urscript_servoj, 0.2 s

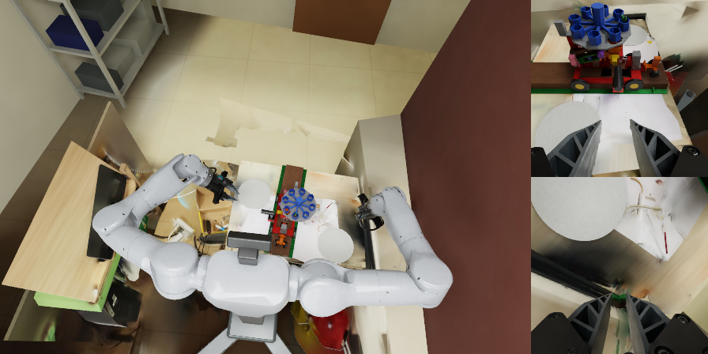R joints 45 -7 -67 -97 -10 -22 52, 373 -426 145, 21 8 -97, 80 56 22, 12. L joints 33 -27 -20 -98 -35 14 -64, 369 109 191, -6 -71 -70, -100 9 0, 28. Camera -155 -47 1355, 48 3 -88, 10 -99 2
servoj([0.7935, -0.1145, -1.1675, -1.6880, -0.1739, -0.3779, 0.9100]) # right
rq_move(218) # right
servoj([0.5760, -0.4775, -0.3530, -1.7176, -0.6044, 0.2471, -1.1088]) # left
rq_move(168) # left

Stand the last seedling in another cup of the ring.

servoj([0.7954, -0.1271, -1.1599, -1.6922, -0.0941, -0.3587, 0.9350]) # right
rq_move(231) # right
rq_move(167) # left
